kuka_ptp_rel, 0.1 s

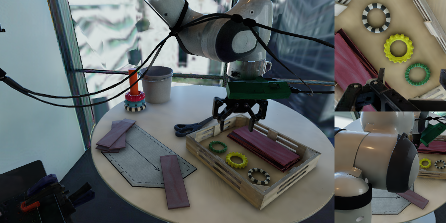R joints -19 38 8 -91 -7 130 -55, 685 -150 119, 0 -3 -100, -74 67 -2, 80. Camera 202 -431 463, 54 69 -47, 78 -62 -1

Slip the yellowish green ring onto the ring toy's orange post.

PTP_REL {A1 -0.17, A2 -0.05, A3 -0.08, A4 -0.29, A5 -0.05, A6 0.45, A7 -0.26}
GRIP(78.8)
